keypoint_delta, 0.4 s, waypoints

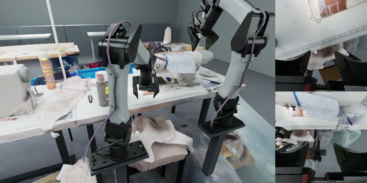R 337 167 844, -17 88 45, 94 0 35, 87. L 45 414 754, 2 84 54, 100 -4 3, 85. Camera 480, 0 46 89, 100 0 0

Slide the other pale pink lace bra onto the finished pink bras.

R500500500500500500500500500 L413487607421485555434476464
